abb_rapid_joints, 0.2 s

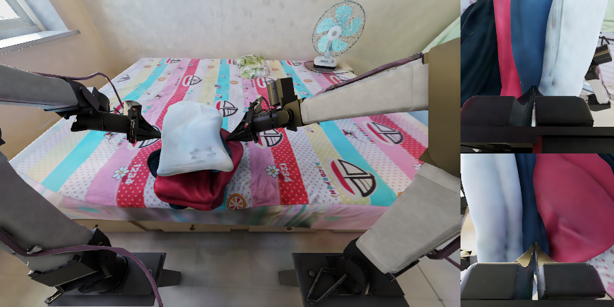R joints 20 105 64 -1 -49 52, 347 2 145, 21 87 -44, -2 -45 -90, 0. L joints 19 106 73 -49 63 -9, 353 237 150, 35 -82 -46, 18 -42 89, 0. Camera -10 0 468, 66 0 -75, 0 -100 0
T_ROB_R: MoveAbsJ [19.7,105.1,64.4,-0.9,-48.7,51.6], vmax, fine, tool0;
T_ROB_R: g_MoveTo 0.0;
T_ROB_L: MoveAbsJ [18.7,106.3,73.5,-48.6,62.6,-9.4], vmax, fine, tool0;
T_ROB_L: g_MoveTo 0.0;

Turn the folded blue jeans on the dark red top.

T_ROB_R: MoveAbsJ [23.3,97.0,53.6,4.0,-44.7,59.0], vmax, fine, tool0;
T_ROB_L: MoveAbsJ [15.9,110.6,78.0,-54.5,63.7,-2.7], vmax, fine, tool0;
